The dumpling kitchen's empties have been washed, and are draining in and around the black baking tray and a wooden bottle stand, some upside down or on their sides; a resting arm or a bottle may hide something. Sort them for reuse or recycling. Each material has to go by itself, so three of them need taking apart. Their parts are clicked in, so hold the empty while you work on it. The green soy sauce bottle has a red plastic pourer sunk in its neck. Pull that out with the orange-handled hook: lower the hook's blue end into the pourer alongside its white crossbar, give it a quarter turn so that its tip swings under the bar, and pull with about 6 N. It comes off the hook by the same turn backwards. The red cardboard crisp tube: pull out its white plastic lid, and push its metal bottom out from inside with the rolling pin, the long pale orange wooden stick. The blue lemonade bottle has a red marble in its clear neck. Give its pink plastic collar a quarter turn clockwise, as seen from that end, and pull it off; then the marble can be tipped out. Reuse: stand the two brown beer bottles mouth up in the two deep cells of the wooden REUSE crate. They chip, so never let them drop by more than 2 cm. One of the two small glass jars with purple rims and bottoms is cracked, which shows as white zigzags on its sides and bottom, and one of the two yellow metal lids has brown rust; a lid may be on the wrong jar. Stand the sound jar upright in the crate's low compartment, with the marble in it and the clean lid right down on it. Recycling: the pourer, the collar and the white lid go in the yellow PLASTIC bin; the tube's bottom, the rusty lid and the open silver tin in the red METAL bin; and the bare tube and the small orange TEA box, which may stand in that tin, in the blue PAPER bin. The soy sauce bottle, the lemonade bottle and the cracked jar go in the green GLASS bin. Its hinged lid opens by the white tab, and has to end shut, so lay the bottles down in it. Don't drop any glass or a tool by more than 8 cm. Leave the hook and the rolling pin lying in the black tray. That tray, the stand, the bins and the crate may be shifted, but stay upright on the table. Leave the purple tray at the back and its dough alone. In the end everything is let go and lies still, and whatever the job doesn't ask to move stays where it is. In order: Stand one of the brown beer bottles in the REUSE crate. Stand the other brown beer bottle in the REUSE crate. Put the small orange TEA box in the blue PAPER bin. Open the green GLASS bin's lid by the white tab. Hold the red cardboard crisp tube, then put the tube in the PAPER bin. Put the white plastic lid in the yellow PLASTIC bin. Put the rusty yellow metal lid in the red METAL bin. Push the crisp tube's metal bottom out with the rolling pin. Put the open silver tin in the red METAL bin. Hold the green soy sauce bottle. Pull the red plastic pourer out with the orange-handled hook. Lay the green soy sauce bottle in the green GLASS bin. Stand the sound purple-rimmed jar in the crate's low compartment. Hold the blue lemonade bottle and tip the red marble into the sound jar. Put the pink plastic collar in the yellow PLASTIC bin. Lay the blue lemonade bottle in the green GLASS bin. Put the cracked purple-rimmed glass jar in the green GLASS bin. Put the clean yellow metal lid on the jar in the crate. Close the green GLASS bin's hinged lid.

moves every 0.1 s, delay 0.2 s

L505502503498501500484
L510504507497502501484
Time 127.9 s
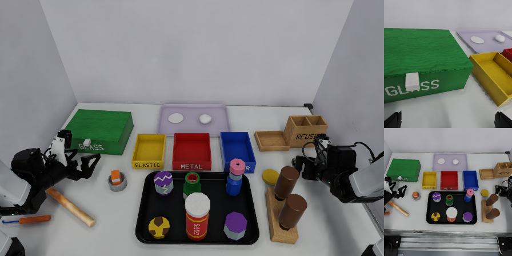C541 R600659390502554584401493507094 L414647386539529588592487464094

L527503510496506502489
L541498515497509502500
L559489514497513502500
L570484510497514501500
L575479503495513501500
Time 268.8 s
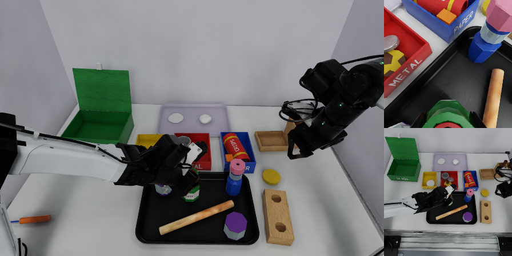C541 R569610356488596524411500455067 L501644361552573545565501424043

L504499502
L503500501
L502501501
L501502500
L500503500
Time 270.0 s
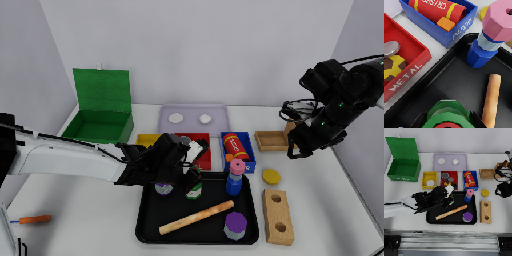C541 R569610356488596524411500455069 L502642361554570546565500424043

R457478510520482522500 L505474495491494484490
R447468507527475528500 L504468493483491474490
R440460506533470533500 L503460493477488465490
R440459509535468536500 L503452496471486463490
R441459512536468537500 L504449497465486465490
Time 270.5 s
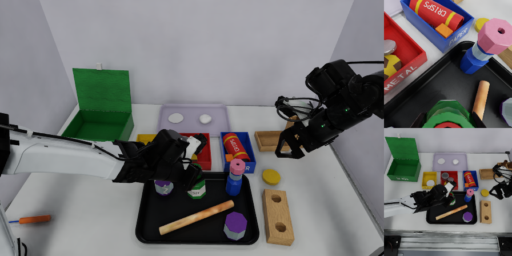C541 R560607357466587535419491442083 L504638361560567544569484430043

R447458510537469536500 L514444502464485466490
R453456506538469536500 L523436507464484466490
R463457503536474532500 L529430508471485465490
R469457501534477529500 L531434508476486465490
R468471505525485521500 L523457505480489473490
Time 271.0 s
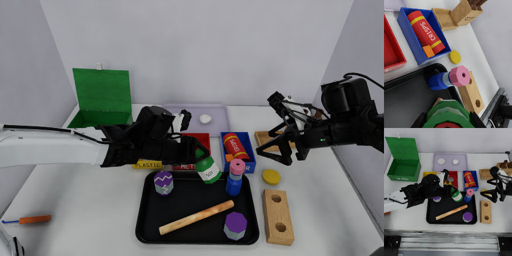C541 R544602356425554540446487416083 L508619364577552538564435460043

R468486510516491514500 L519471502484492478490
R472495508509495507500 L511481502490495486490
R477504505503495503500 L505484503494497491490
R487503504502498501500 L504487502498498494490
R493500504 L504488500500500496490
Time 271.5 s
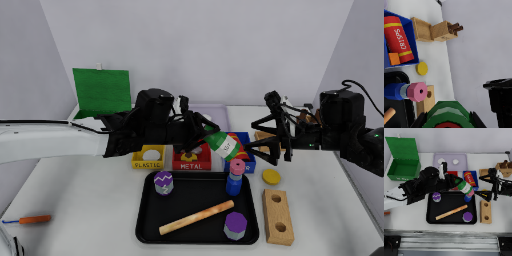C541 R534599357412531536461496408083 L514606366583538540547413484043

R495498504 L505489499501500497490
R496498504 L504489499501500497490
R496498504 L504489499502501497490
R496497504 L504490499502501497490
R497498504 L504491499502501498490
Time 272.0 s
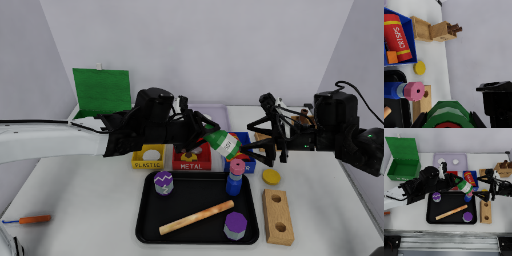C541 R532599357412532535462496407083 L514605367583537540546412486043

R498500503 L504492499
R499500502 L502494500
L501498500
hold
L500502499
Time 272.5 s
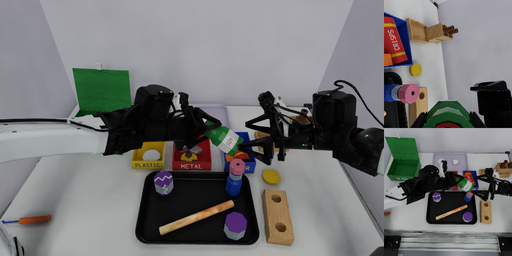C541 R532599359411530535462498407083 L515602367584535541544411485043

R500502499 L500502499
L500502499
L500502499
L500502500
L500502500
L500502499
L500502499
R496499503500500501500 L500502499
R491498507500501502500 L500502500
R482500511 L500502500
R475501514501501503500
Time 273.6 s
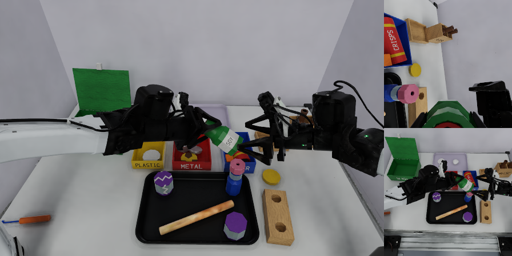C541 R531599359411530535462497407083 L515602367584535541544411485043

R471500515502501503500
R470496517504501503500
R471491516505501503500
R473487516505501504500
R479484513505501504500
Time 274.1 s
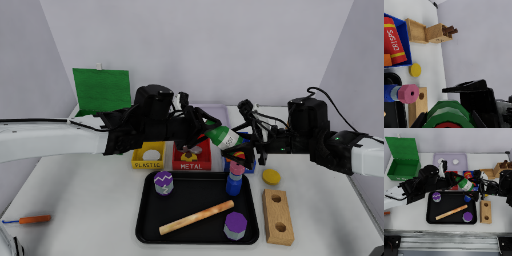C541 R522607361412534533463493407083 L515602367584535541544411485043

R485484511505501504500
R491483508504501504500
R494482507504500504500
R495481506504500503500
R496481506504500503500
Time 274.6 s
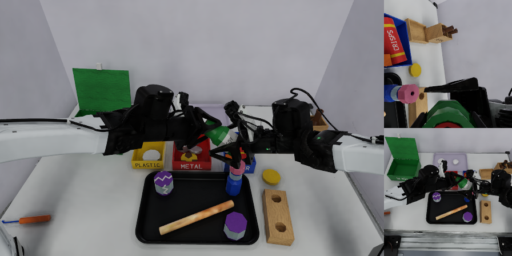C541 R516609363412534533463493407083 L515602367584535541544411485043

R496482505504500503500
R497484505504500503500
R497487504503500502460
R498491503502500502460
R499495501501500501460
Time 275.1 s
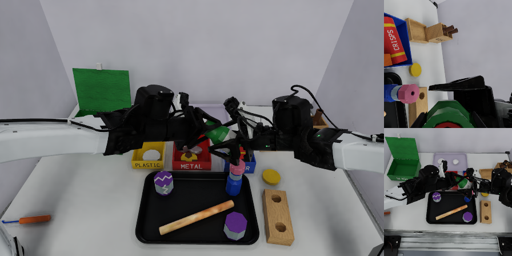C541 R515606364411531533463494407077 L515602367584535541544411485043

R499497500501499501460
R499497500501499501460
R499497500501499501460
R499497500
R499497500
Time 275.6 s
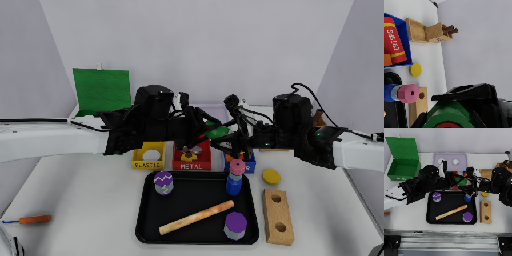C541 R515605365411531534463495407054 L515602367584535541544411485043

R499497500
R499497499
R499497499
R499497499
R500497499
R499497499
R499498499
R499497499
R500498499
R500498499
R500498499
R500498499
R500498499
R500498499 L500501499500500500524
R500498499 L500500499500500500524
R500498499 L500500499500500500523
L499503499
R502503503500503498490 L498505499
R502503503499503498490 L498505500
R502503503499503498490 L498505500
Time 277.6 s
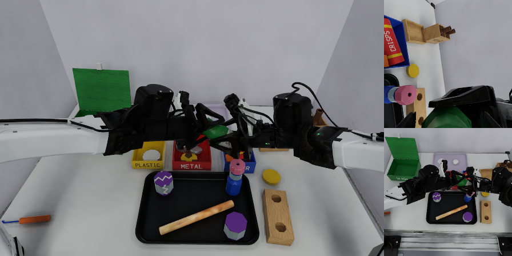C541 R514604364410529532466495406054 L516601367585533541542411484065

R502503503499503498490 L498505500
R502503502 L498505500
R501502501 L498505499
L498505499
L490507496498500503500
R499498499 L481509493497500504500
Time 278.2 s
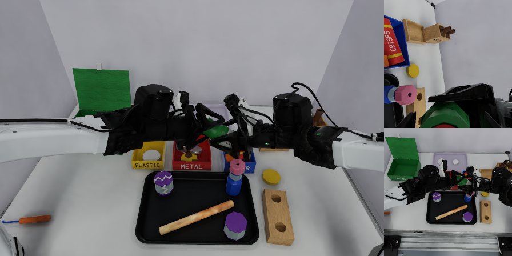C541 R515605365411530534463495407054 L515601367585533541543411484065

R499497499 L469506485498500505500
R500497500 L460499478499502506500
R500497500 L453498475503506510500
R500498500 L449502475506510514500
R500498500 L439525477510518526482
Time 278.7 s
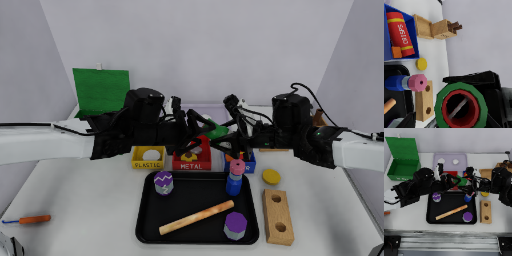C541 R515605365411531534463495407054 L508602362584538540547413485065

L430547478513526536482
L422564479513530542488
L418573477512533544500
L418576472509534543500
L419574469506535540500
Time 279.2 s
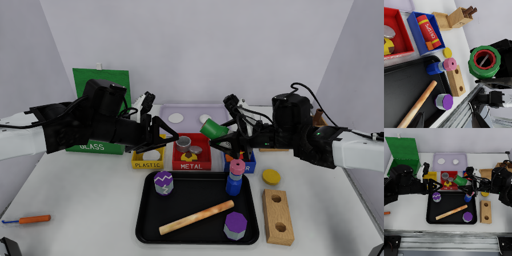C541 R515605365411531534463495407054 L484606358576556532565433463048

L418572468504535539500
L416570467502535538500
L415566465500536537500
L413564465498537537500
L409560464496539538500
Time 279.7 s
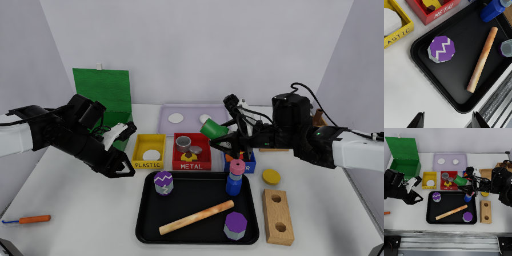C541 R515605365411531534463495407054 L454629352551585516570470435048

L406557464494540539500
L403551465492542540500
L401545467490544541500
L405534476490541540500
L410526485491538538500
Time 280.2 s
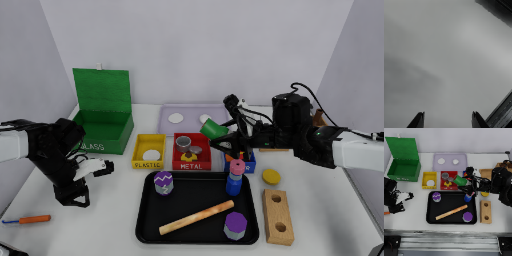C541 R515605365411531534463495407054 L422648344513599502545496411048

L426520492493529531500
L439518496494521525500
L464518496495511514500
L482518494495503505500
L493514491495500501500
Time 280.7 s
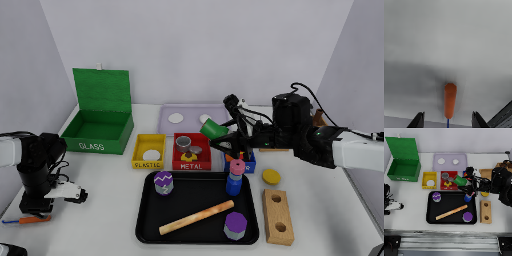C541 R515605365411531534463495407054 L396655342477597500513503401048

L496511489494499500500
L497508488494500500500
L497508487494500501500
L497507487494499501500
L497507486493499501500
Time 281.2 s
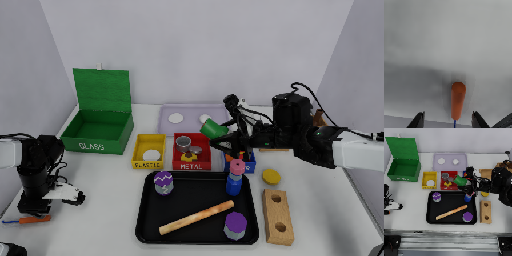C541 R514605365411531534463495407054 L393657344474597502511505401048

L497506487494499500500
L498504490495499500500
L499502493
L500500496
L500500497
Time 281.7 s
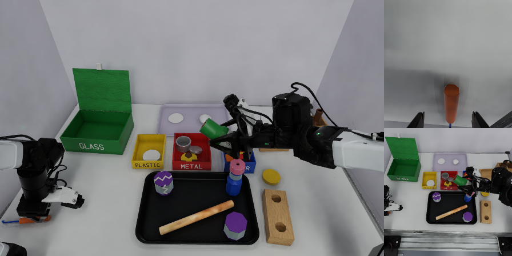C541 R514605365411531534463495407054 L392659342474597498511501401048

L500500497
hold
hold
hold
hold
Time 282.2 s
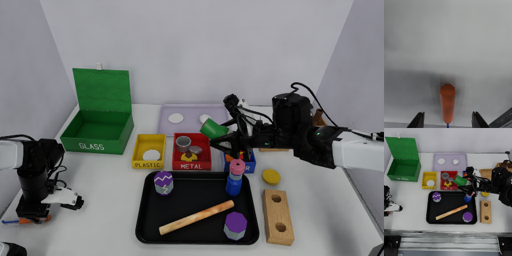C541 R514605365411531534463495407054 L392659341474596497511500401048

hold
L498504505502501500500
L495509509504501500500
L493516508504501500500
L492521508504500500500
L494518506503500500500
L496514506503500500500
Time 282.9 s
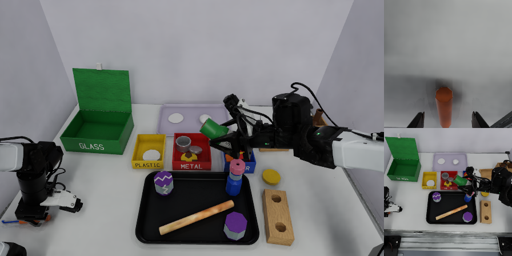C541 R514605365411531534463495407054 L391662340474596495511498401048

L498508507503500500500
L499504506
L499502506
L499501505
L499501505
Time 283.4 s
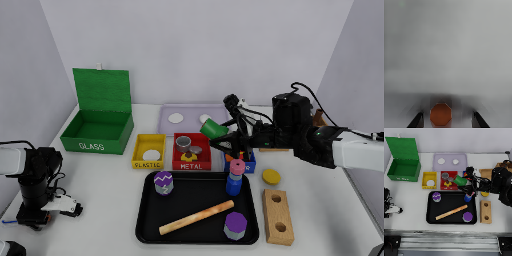C541 R514605365411531534463495407054 L390666339474596494511497401048

L499501505
L499501505
L499501505
L499501504502499500460
L499501504502499500460
L500501502501499500467
L500500499500500500485
L500500499500500500485
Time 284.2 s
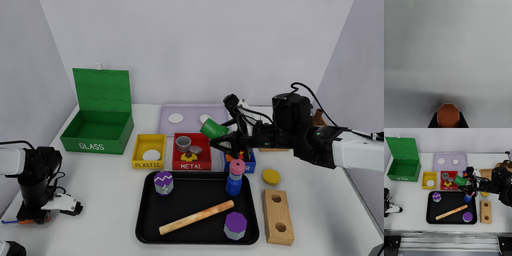C541 R514605365411531534463495407054 L390667341474597496512499401016

L500501499499500500485
L500500497
L500500494497500500490
L500490494
L500479495
L500476498499500500490
L501474504502500500490
L501479508
L500485506
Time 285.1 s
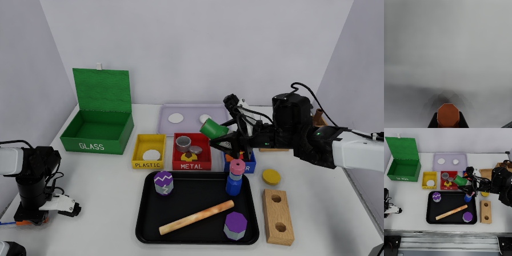C541 R514605365411531534463495407054 L390664339474596495512498401016

L501489505
L501490506
L501490506
L501490507
L501491506
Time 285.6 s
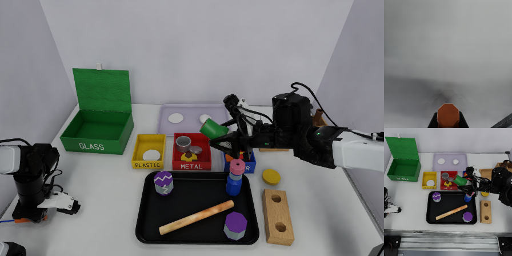C541 R514605365411531534463495407054 L390662339474596495512498401016

L500494504
L500497501
hold
hold
hold
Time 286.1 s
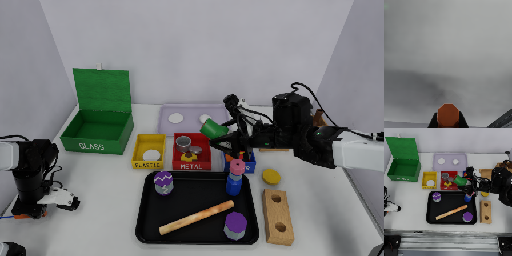C541 R514605365411531534463495407054 L390660341474596496512499401016

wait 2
R498488493502495506490 L501493497498500500490
R495477486503489511490 L502487492496500499490
R496460471508480519490 L509480493496501496490
R498450458511473523490 L515478493497501492490
R508441447517467525490 L530475495498502485490
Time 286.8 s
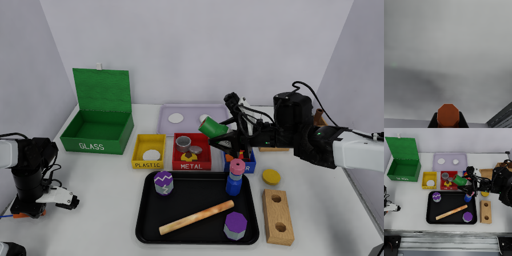C541 R513601363408525530468495405054 L390657341474596496512499401016

R515435440523463524490 L543474497499504479490
R519433440526464521490 L561466500502506471490
R521434442526466518490 L574459502503507465490
R518450450520472511490 L582451502505509461490
R515462460514477507490 L586446502506511460490
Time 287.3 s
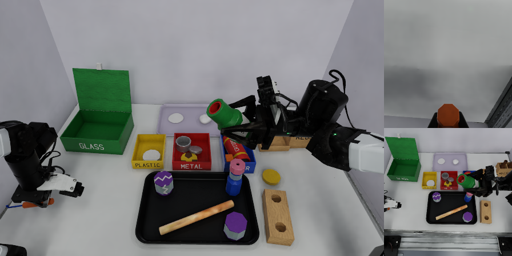C541 R516577346400492495504516401054 L401646343492600501505502400016

R511479475508485503490 L587443501507513459490
R507492487503491500490 L587440501507514460490
R500502501497498498490 L585437499507515460490
R495506510493502498490 L584434499506515461490
R494506513492504498490 L582432498506516461490
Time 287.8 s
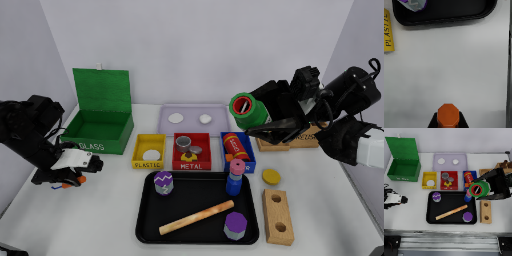C541 R522563332407486466526539412054 L430625346535593511491515402016

R494507514491504498490 L581428498506516461490
R494508514491504497490 L578425495505517462490
R493508515491504497490 L576423493505518463490
R493509515491504497490 L573420490504519464490
R493509515491504497490 L570417487504520465490
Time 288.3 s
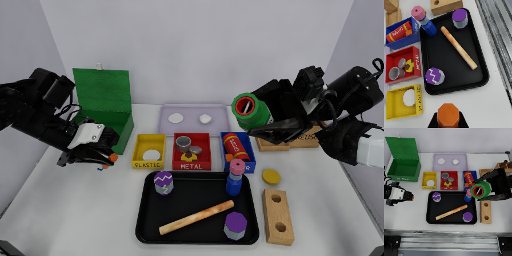C541 R522562331408486465527541413054 L457602344570571507480530407016

R493508515491504497490 L566414482503521466490
R494508514491504497490 L562412478502522466490
R495506511493503498490 L556411473501524467490
R498502506496502499490 L552411469501525468490
R500500502 L546411464501526470490
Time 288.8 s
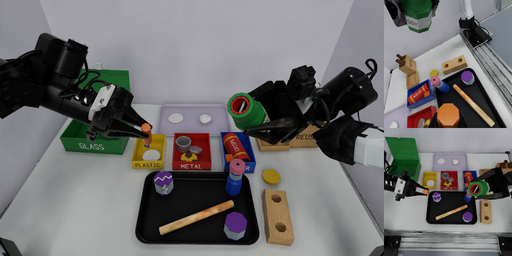C541 R521564333407486467526535410054 L481575338591542491472543414016

L541412460501526471490
R501499499 L534417459502526473490
R501499498 L528423459502525475490
R501499498 L523441467503521479490
R501499498 L520457475503518483490
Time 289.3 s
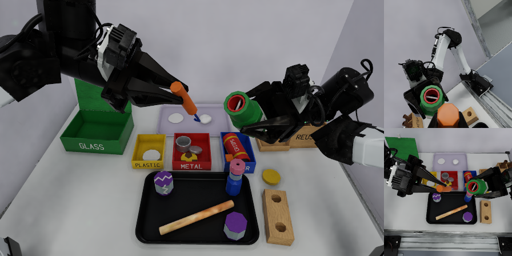C541 R520565335406486470525531408054 L498545325593512465464554424016

R501499498 L515481490502510489490
R501499498 L512496502502504494490
R501499498 L507501504501501497490
R501499498 L506503504
R501499498 L506503502
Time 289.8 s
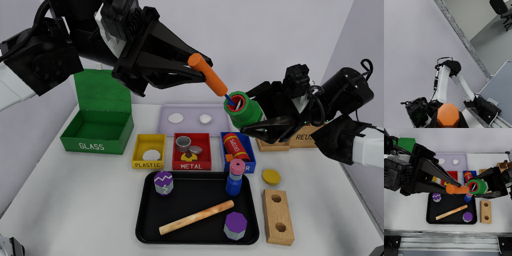C541 R520565335406486470525531408054 L504534318588500452462561430016

L506503503
L506503503
L506503503
L505503502
L504504502
L503504501
L502503501
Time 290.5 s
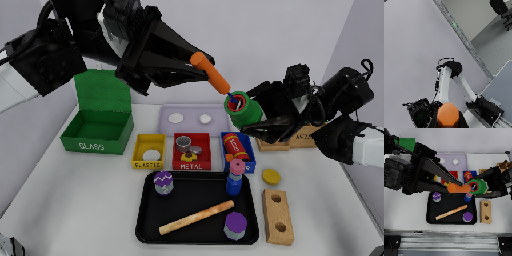C541 R520565335406485470525531408054 L505534319587499451463562431016

L501502500
hold
hold
hold
hold
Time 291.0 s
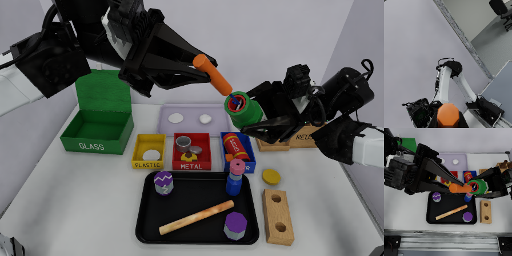C541 R520565335406486469525532409054 L506534319587498451462562431016

hold
R500500500 L499492503499494496490
R499501500 L499483506497489492490
R499501499501500500490 L497476511493480487490
R499502499 L493465512490473481490
R498502498 L485461512484465475490
R498502497501499499490 L480458514479458471490
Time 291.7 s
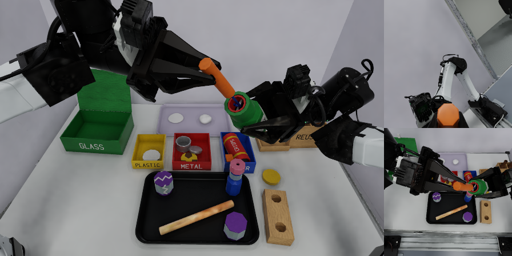C541 R520565335406486469525532409054 L507537322591495459470558424016

R498502496 L478464516477456470490
R498502497 L478468519476455470490
R497501497 L477473522476455471490
R497501497500499499490 L476479525475455472490
R497501497 L476484524474455473490
